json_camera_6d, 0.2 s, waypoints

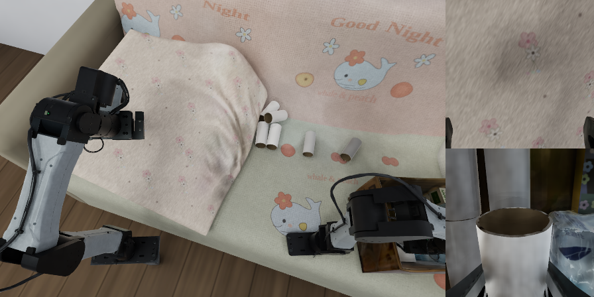R 534 272 756, -3 36 93, 100 4 1, 40. L -264 -56 676, -4 -3 100, 100 -2 4, 98. Camera 892, 1 -46 -89
{"right": {"position": [0.534, 0.272, 0.756], "rotation": [0.036, -0.934, 0.356, 0.999, 0.043, 0.012], "gripper": 0.040}, "left": {"position": [-0.264, -0.056, 0.676], "rotation": [-0.015, -0.999, -0.029, 0.999, -0.016, 0.038], "gripper": 0.098}}

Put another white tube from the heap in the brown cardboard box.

{"right": {"position": [0.532, 0.285, 0.768], "rotation": [0.029, -0.918, 0.395, 0.998, 0.050, 0.041], "gripper": 0.038}, "left": {"position": [-0.264, -0.056, 0.676], "rotation": [-0.015, -0.999, -0.029, 0.999, -0.016, 0.038], "gripper": 0.098}}
